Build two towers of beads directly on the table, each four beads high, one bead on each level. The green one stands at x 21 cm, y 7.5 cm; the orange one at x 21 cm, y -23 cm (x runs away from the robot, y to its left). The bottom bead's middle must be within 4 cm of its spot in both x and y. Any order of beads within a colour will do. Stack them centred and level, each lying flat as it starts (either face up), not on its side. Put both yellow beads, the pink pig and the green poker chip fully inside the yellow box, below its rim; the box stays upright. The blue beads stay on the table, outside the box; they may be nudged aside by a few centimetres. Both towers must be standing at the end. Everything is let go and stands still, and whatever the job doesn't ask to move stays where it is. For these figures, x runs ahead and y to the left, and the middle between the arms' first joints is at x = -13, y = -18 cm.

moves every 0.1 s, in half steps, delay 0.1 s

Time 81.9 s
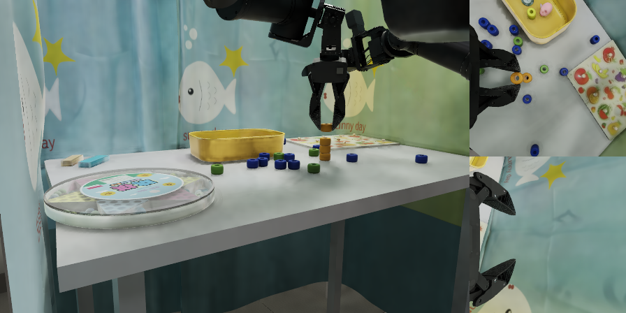C510 R558496568440530574578500563092e642487448 L554530486506597524597500474026e488456423

L502524515
L500520504
L500514500
L501508498
L501506498
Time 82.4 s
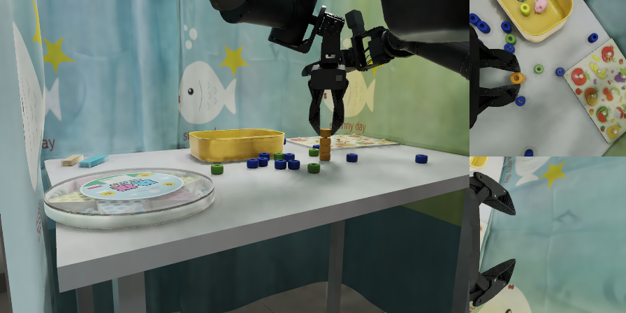C510 R558496568440530574578500563092e642487448 L554533488506597524597500475026e490456425

L501504498500500500514
L500502500500500500512e497492505
L500502500500500500509e497492505
hold
hold
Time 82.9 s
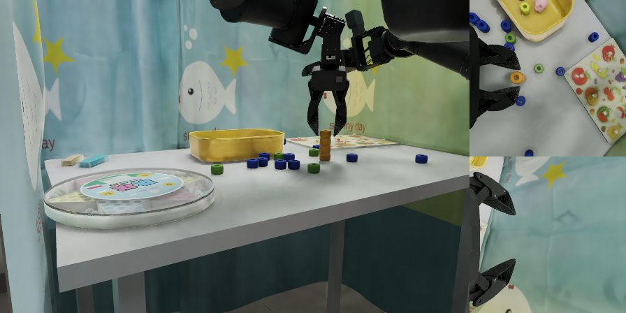C510 R558496568440530574578500563092e642487448 L554534488506597524597501474036e490456425

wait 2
L501480503500494500500
L498460506500490500500
L492460531500478500500
L486472553502466501500
L487504551503466499500
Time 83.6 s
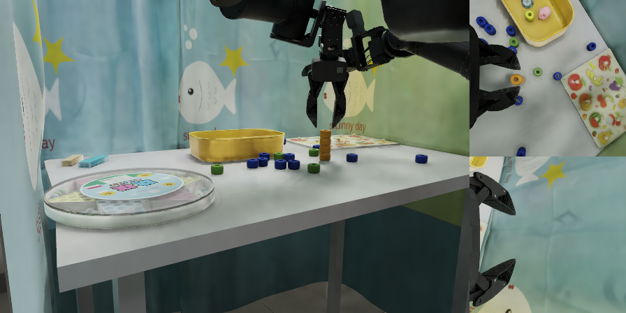C510 R558496568440530574578500563092e642487448 L553528493501597525599501490036e491455426

L494528536501472498500e512502510
L494536520498478499500e511500509
L495530511499482502500
L498526506500486500500
L502524501498488499500
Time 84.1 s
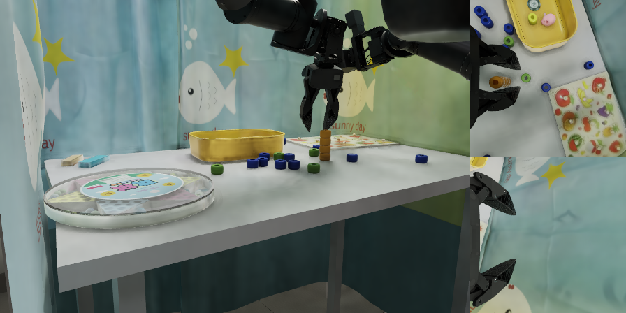C510 R558496568440530574578500563092e642487448 L551534499497597526600501509036e493456428

L502520501498490499500
L502514501500492500500e500494507
L500512500e497490508
L498510499499498502500
L498512499
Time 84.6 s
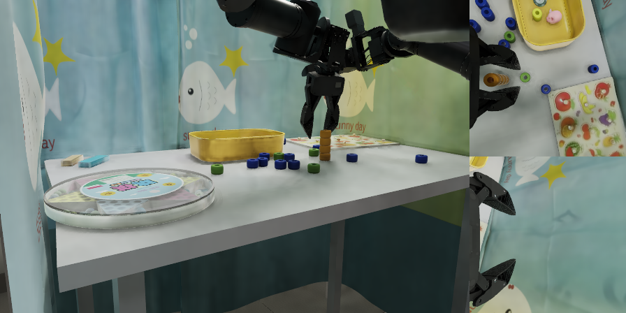C510 R558496568440530574578500563092e642487448 L551538499496597525599500515036e494457428

L500512500500496500500
L502512501
L503508499
Le498492506
Le498492506
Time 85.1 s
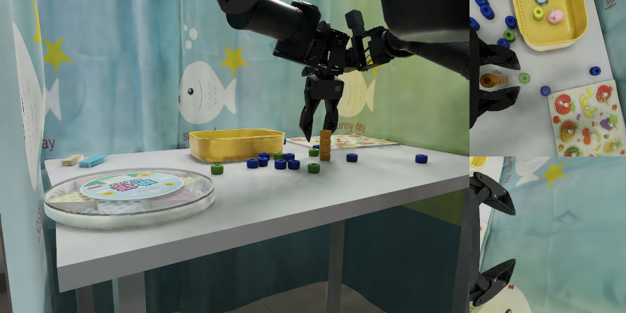C510 R558496568440530574578500563092e642487448 L551540499496597525598500517036e495457428

hold
hold
hold
L499510509
L498520515
L494528513
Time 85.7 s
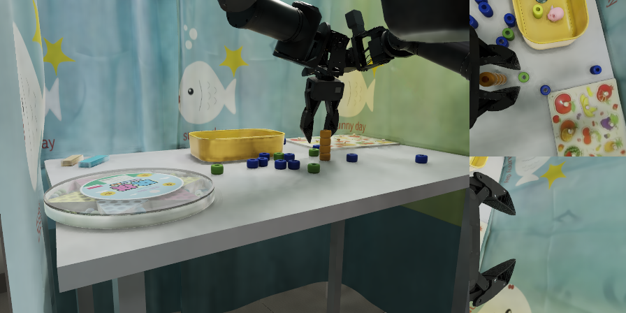C510 R558496568440530574578500563092e642487448 L551542501496597525599500517036e496457429

L496530507
L498528503
L498528499
L499522497
L499516497
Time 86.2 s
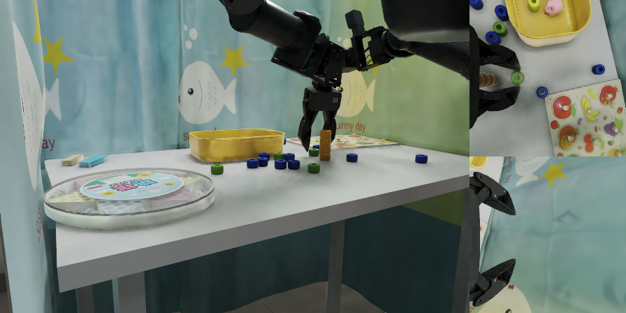C510 R558496568440530574578500563092e642487448 L550547502496597525599500517036e498457430

L500508500500498500482
L500504500500498500482
L498504499500500500486
L498502499499500502493
L497482498499500502493
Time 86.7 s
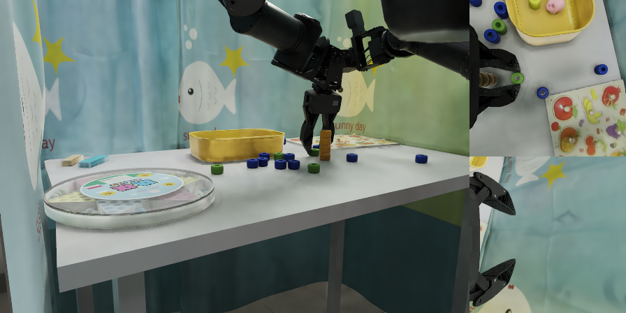C510 R558496568440530574578500563092e642487448 L551548502495597525598500517026e497457429

L496460495500500500493
L483438489
L470428481
L457442471500502500490
L453456466
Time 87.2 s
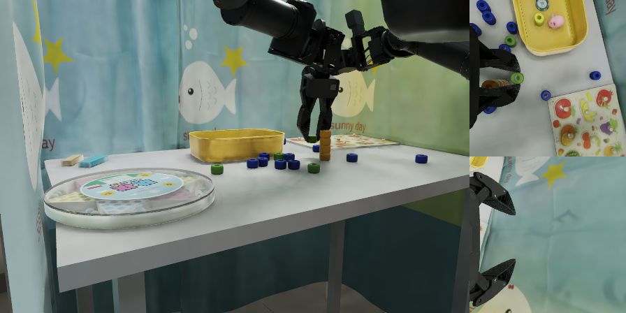C510 R558496568440530574578500563092e642487448 L546536497496597524599500517026e490455425

L446476459502502501490
L445484456
L444494453500502500490
L446500454
L443504455500502500490
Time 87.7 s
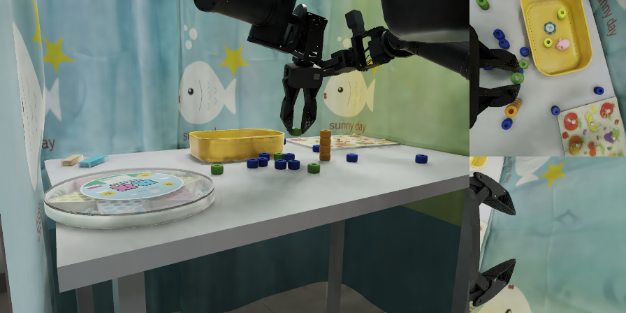C510 R558496568440530574578500563092e642487448 L532533486496597525599500515026e478451414

L444506453
L443506452500502500490
L445504451
L443504452
L444504453500502500490
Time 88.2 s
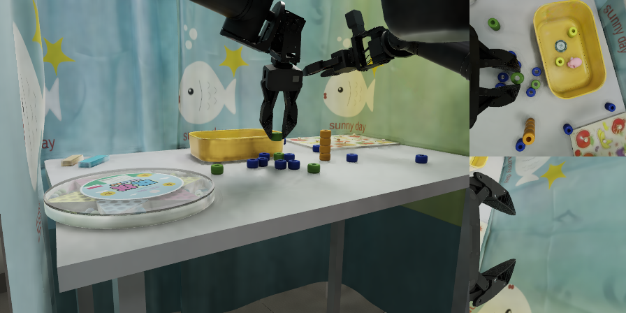C510 R558496568440530574578500563092e642487448 L519534474497597525599500513026e470447400

L443504452
L443504452
L443504452500502500490
L444504453
L443504452e492486438
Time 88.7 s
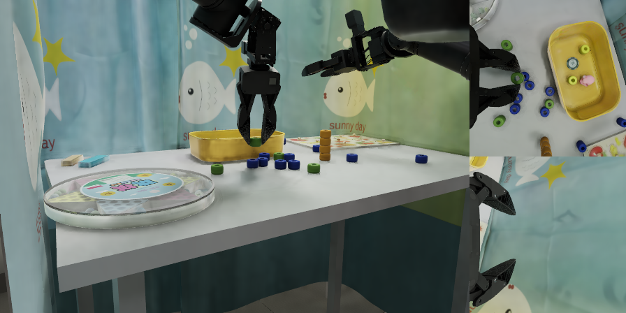C510 R558496568440530574578500563092e642487448 L505536462498597525599500511026e464441386

L444504450499502502490e493486439
L448506455
L456504465
L466504471
L473502476
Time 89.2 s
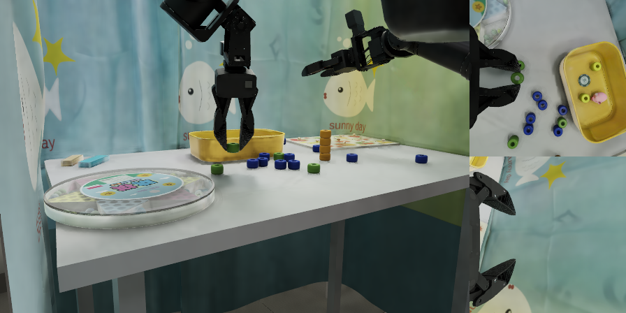C510 R558496568440530574578500563092e642487448 L494537453497597525599500510026e463437374

L477502481
L480502483
L485502486500502500490
L489502491
L491502492
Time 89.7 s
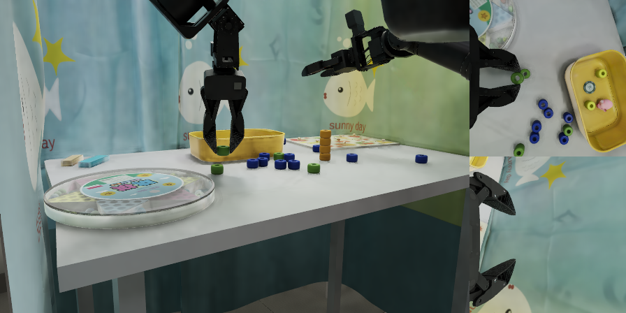C510 R558496568440530574578500563092e642487448 L489538449497597525600500509026e463434370

L491504492
L491504492
L493504493
L491504492
L493504493
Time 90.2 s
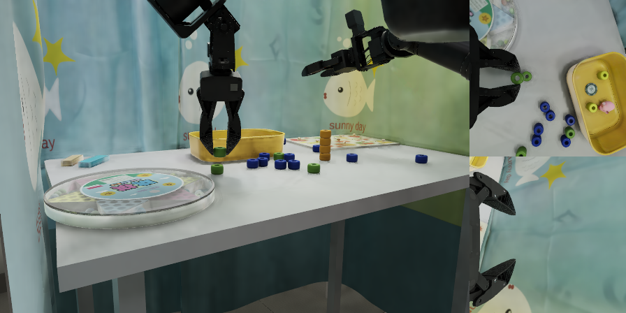C510 R558496568440530574578500563092e642487448 L488538448498597525600500509026e463434369

L496502495
hold
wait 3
L499506513
L496512528
L499518528
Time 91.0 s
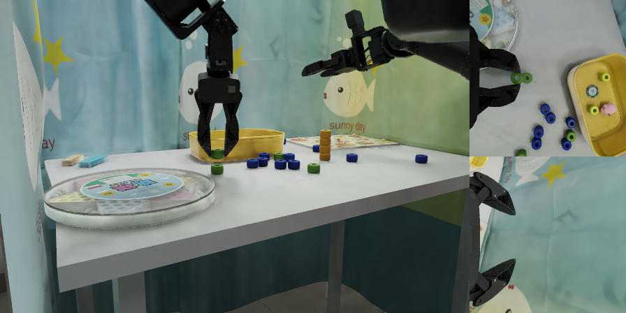C510 R558496568440530574578500563092e642487448 L487540449497597524600500509026e463434369

L498522518
L500518507
L502512501
L501506503
L501504503
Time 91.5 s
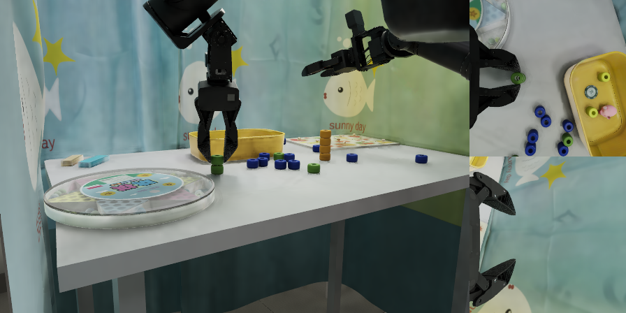C510 R558496568440530574578500563092e642487448 L487543451497597525600500509026e463437373

L502502501500500500514
L502502501500500500512
L502500501500500500509
hold
hold
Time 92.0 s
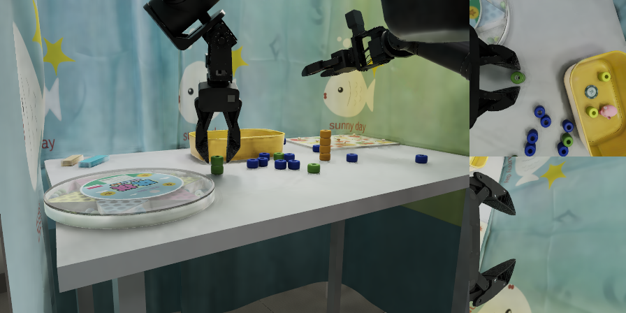C510 R558496568440530574578500563092e642487448 L487544452497597525600500509037e463437373

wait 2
L504482500500502500500
L510464499
L529458502502508501500
L546462503502512501500
L564476500501514498500
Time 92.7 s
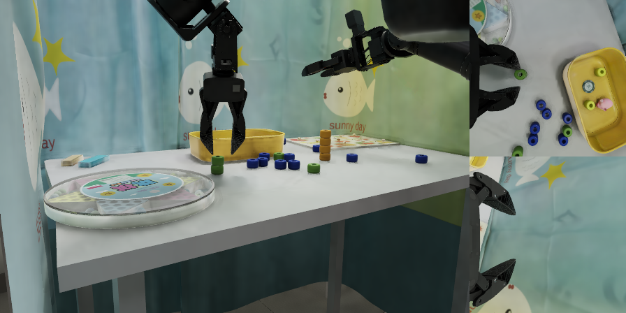C510 R558496568440530574578500563092e642487448 L494537451498597524600501504037e463437374

L567488502503512499500
L571498500500512500500
L574504495498514499500
L573504496501514498500e513536517
L571504495501514498500e515538517
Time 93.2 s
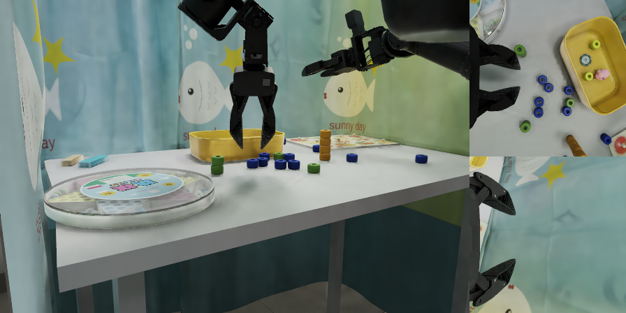C510 R558496568440530574578500563092e642487448 L510536451501597525600501493037e464441378

L572502498499512497500
L571500500500512500500
L570502497500514500500
L574504495499514497500
L544502497498508499500
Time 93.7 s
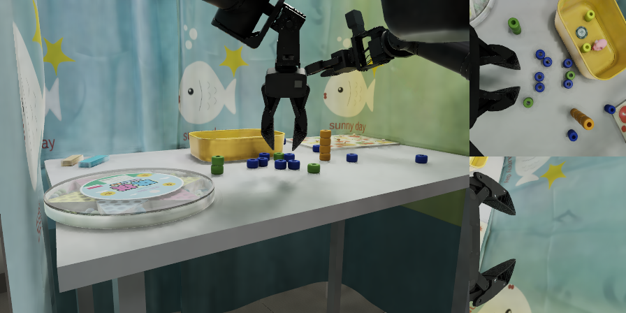C510 R558496568440530574578500563092e642487448 L525537451503597525599501484037e467448384

L540502497498506499500
L539504498500508500500
L543504496501508498500
L533504497500506500500e516526508
L527504498e516524508
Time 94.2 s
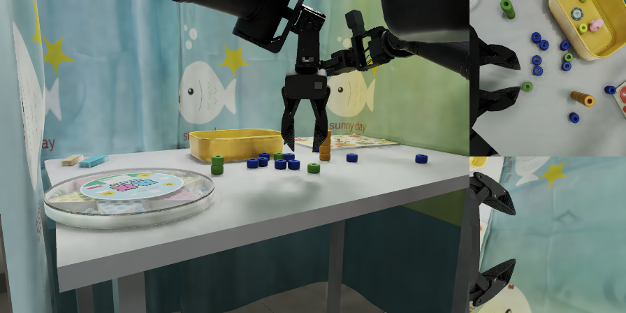C510 R558496568440530574578500563092e642487448 L534537450504597525597501478037e470453388

L526504500500504500500
L517504499
L513504499500504500500
L507506500
L507508500
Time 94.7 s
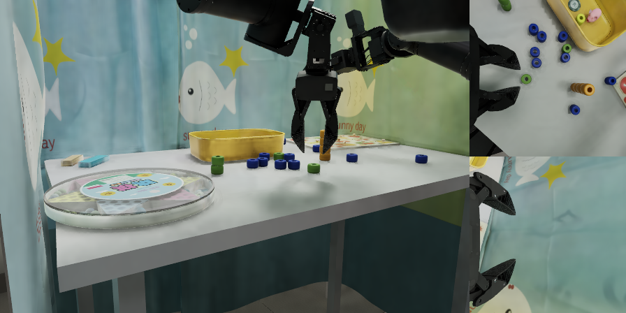C510 R558496568440530574578500563092e642487448 L539538450505597525597501475037e473456390

L508508498
L508508498
L506506499
L503504499
hold
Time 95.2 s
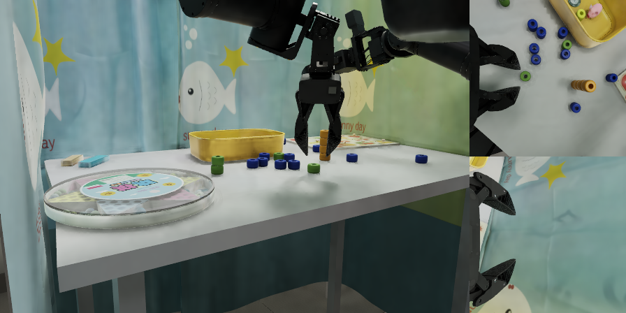C510 R558496568440530574578500563092e642487448 L541540450505597525597501475037e474458391

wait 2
L496512510
L496520521
L497526517
L497528512
L498528503
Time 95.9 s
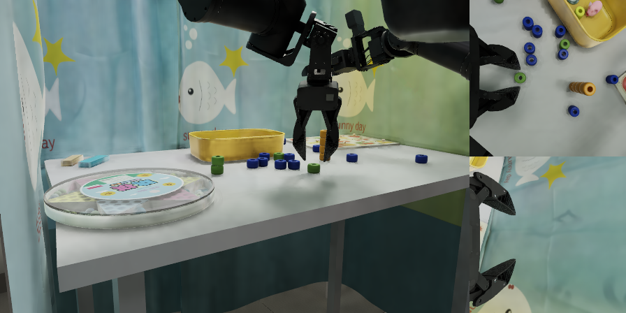C510 R558496568440530574578500563092e642487448 L540544453505597525597501475037e475459392

L500528500
L501520498
L501514498
L501506498498502499482
L501504498498502499482
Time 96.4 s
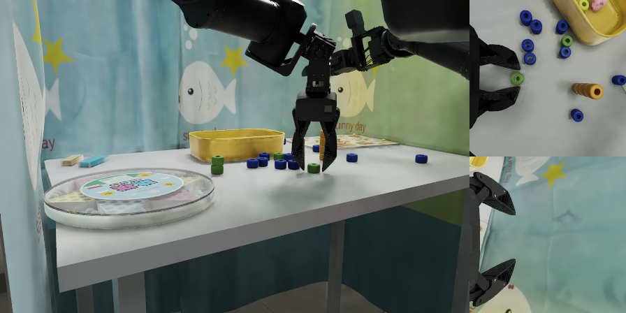C510 R558496568440530574578500563092e642487448 L540549453505597524597501475033e476460392

L500502500500500500486
L500500500500500500493
L493482500500500500493
L487466499500500500493
L464458501
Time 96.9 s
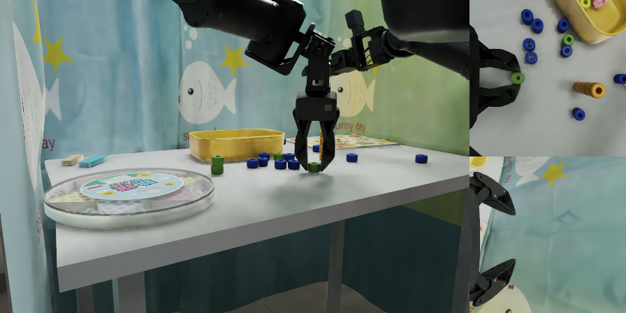C510 R558496568440530574578500563092e642487448 L539546453506597523597500475026e475458391

L446458499
L434466496e472466461
L434472496e476468459
L432480495
L429482496
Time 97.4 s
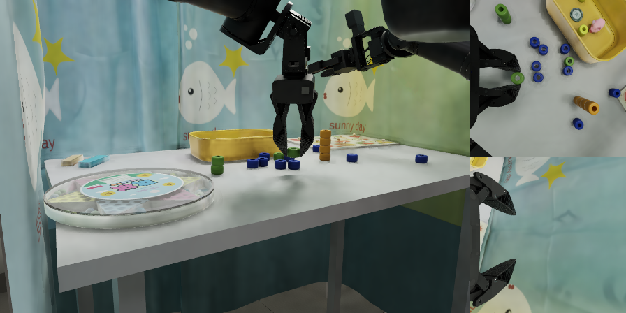C510 R558496568440530574578500563092e642487448 L525539451506597523597500474026e469451384

L427484496
L427486496
L428486495
L428486495
L428486495
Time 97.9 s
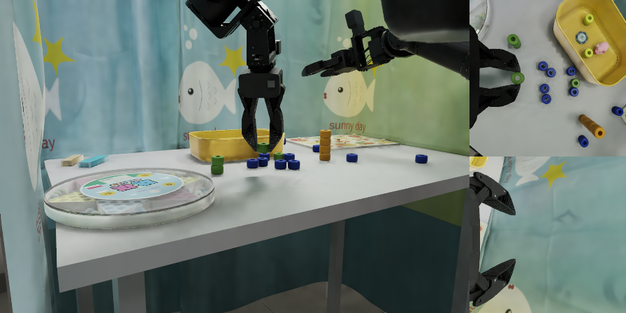C510 R558496568440530574578500563092e642487448 L507536449507597524597500474026e464441376

L428488495
L453492496
L459492498
L460492496
L452492498e500490477
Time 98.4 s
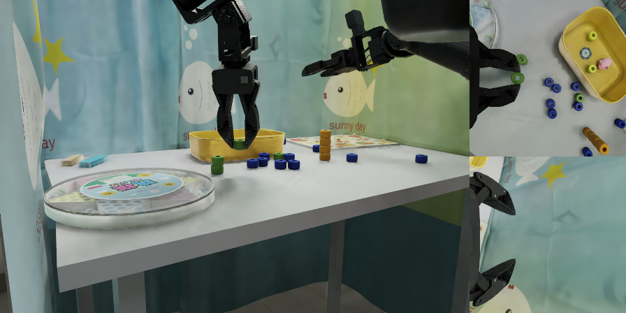C510 R558496568440530574578500563092e642487448 L495534448506597524597500474026e463436371

L462494497e500494481
L472496496
L474498496
L479498499
L484498499
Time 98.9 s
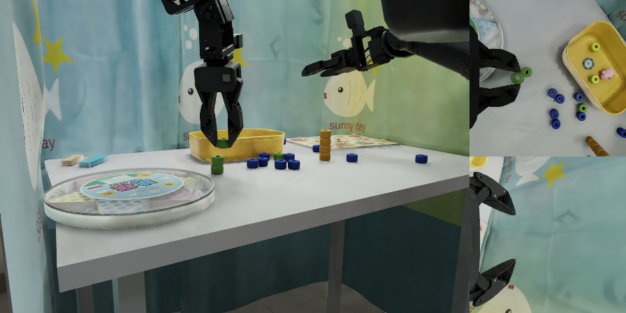C510 R558496568440530574578500563092e642487448 L489534447506597524597500474026e463434368

L486498500
L486498500
L486498500
L486500500
L487500501
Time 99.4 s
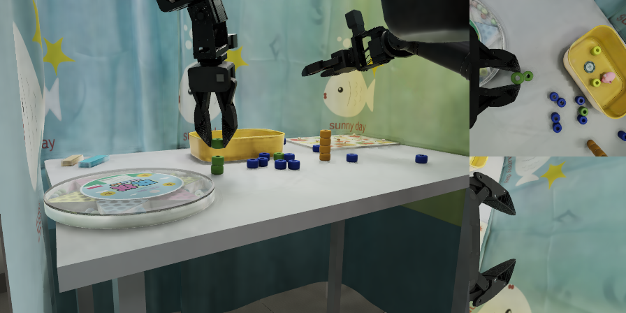C510 R558496568440530574578500563092e642487448 L487534447506597524597501474026e463434367

L493500500
hold
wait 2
L503504514
L506510528
L509518527
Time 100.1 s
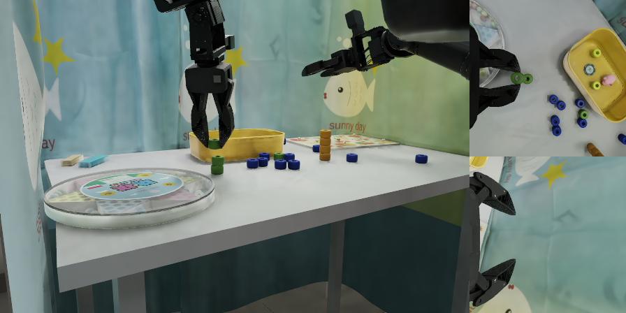C510 R558496568440530574578500563092e642487448 L486535449505597524597501475026e463434369

L505522518
L503518507
L504512500
L503508499
L502506501
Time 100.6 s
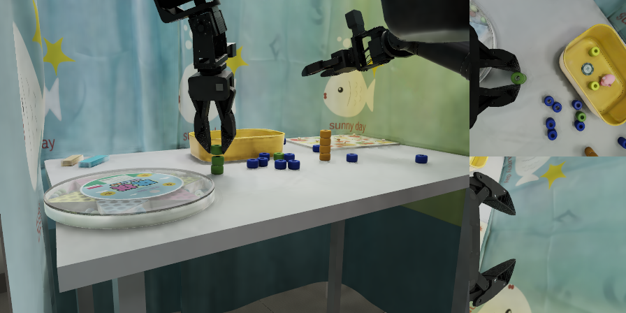C510 R558496568440530574578500563092e642487448 L487538451505597524597501475026e463437372

L503502499500500500514
L503500499500500500512
L503500499501500498509
hold
hold
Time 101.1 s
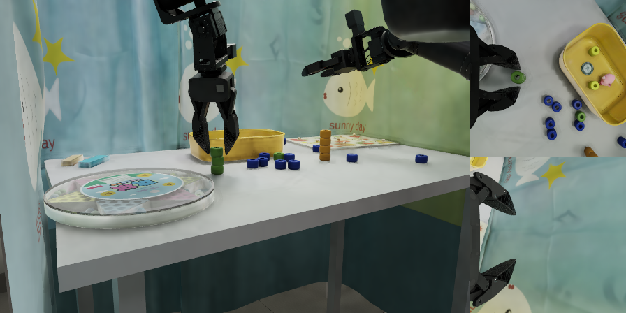C510 R558496568440530574578500563092e642487448 L487539451506597525597501475037e463438372

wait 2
L503482502500496500500
L507464507500492500500
L522460526502478501500
L532466539502466501500
L547486546501464498500
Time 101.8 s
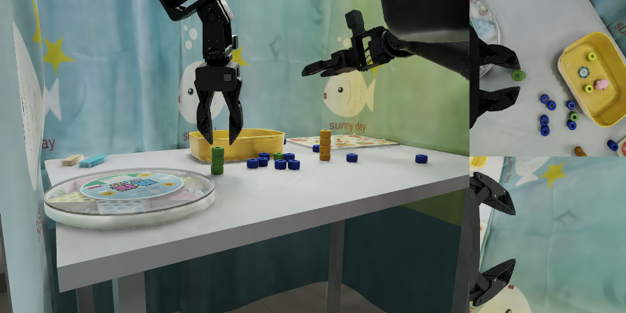C510 R558496568440530574578500563092e642487448 L491532454502597525599501490037e464440374

L547500546501464498500
L552508545501464498500e525558532
L554512541499464497500e529562533
L558510543500462496500
L555510544501462498500
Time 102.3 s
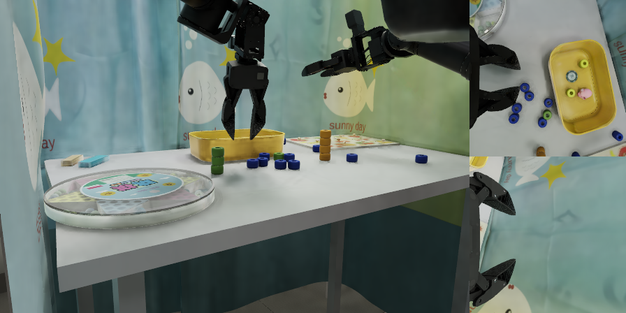C510 R558496568440530574578500563092e642487448 L504533467492597524596501528037e470453384

L556510542501464498500
L558510539499464497500
L557510541499464497500
L559512542499464497500
L554512539501466498500
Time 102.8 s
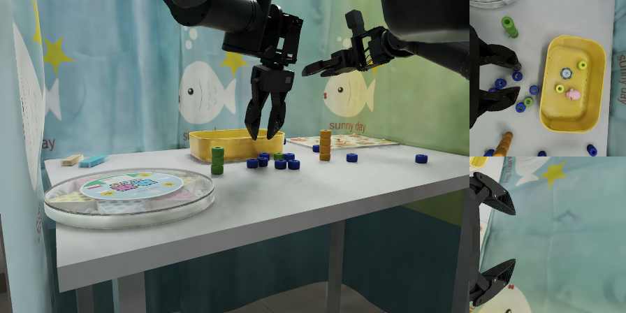C510 R558496568440530574578500563092e642487448 L515535476485597521583501555037e479463392

L546510532501472498500e533522542
L537508523499478497500e519508538
L525506520500482500500
L522508518500486500500
L518508516500488500500
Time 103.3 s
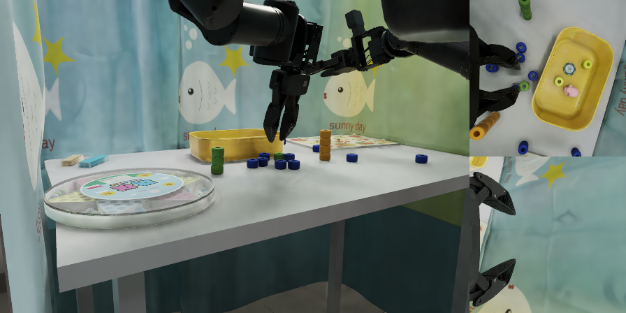C510 R558496568440530574578500563092e642487448 L524537483482597517570500572037e486468401

L513504513500490500500
L510502511500494500500
L507504507500496500500
L506506506500496500500
L506508506500496500500e493486519
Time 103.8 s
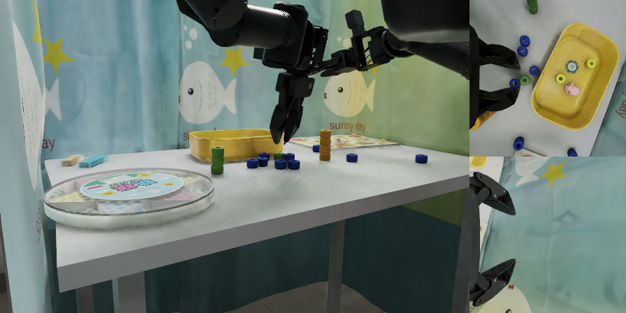C510 R558496568440530574578500563092e642487448 L526538484482597516566500575037e487468405

L505508508502494501500e491482522
L500506507
L501504503
hold
L500498504
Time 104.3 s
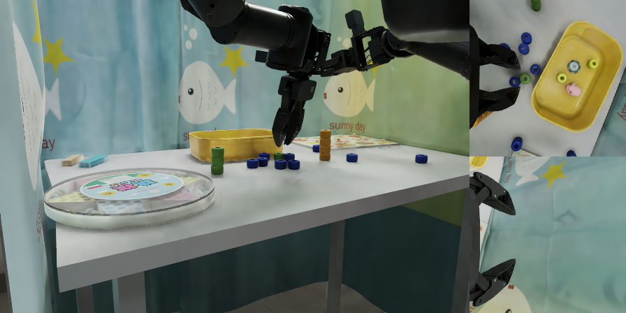C510 R558496568440530574578500563092e642487448 L527540485481597516564500577037e487466407

L500498504
L500500504
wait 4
L494510506
L488520511
L487526509
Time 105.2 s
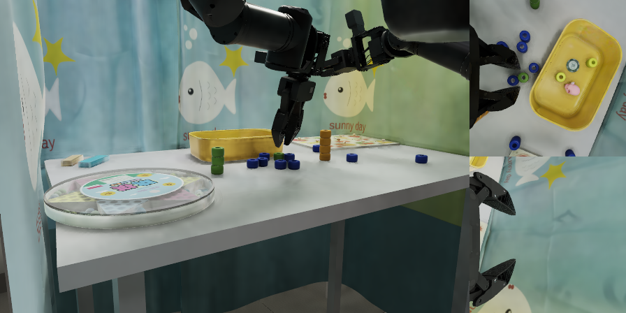C510 R558496568440530574578500563092e642487448 L525541487481597517564499577037e487466408

L493528503e497490512
L498528499e496488514
L497526498
L498520499
L501514498
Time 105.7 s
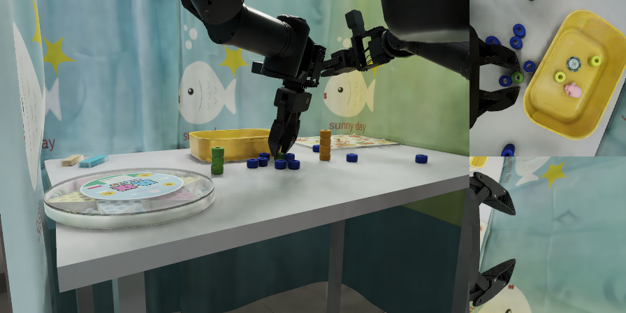C510 R558496568440530574578500563092e642487448 L524547487481597517564500577037e487464410

L501508498498500499481
L500506496498500499481e493486512
L501504498500500500486e490484512
L497502498499502502493
L497482493498504499493
